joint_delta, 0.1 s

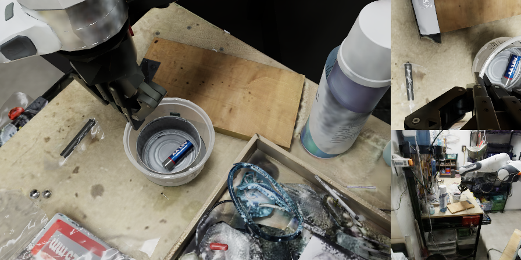R joints -6 35 -8 -79 17 117 10, 735 -111 93, 11 16 -98, 49 85 19, 4. Camera 985 -31 552, -45 0 -89, 0 100 0

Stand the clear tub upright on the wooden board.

R522419493402490509513496
